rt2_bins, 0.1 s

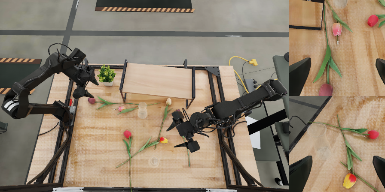R -143 -122 202, -30 71 -63, 92 39 -1, 74. L 106 272 182, -23 -56 -80, -97 11 20, 81. Camera -310 14 1014, 42 -1 -91, 1 -100 1

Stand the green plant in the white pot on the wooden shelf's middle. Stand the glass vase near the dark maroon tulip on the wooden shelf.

0 120 126 122 130 129 135 25 137 140 124 104 127 142 0
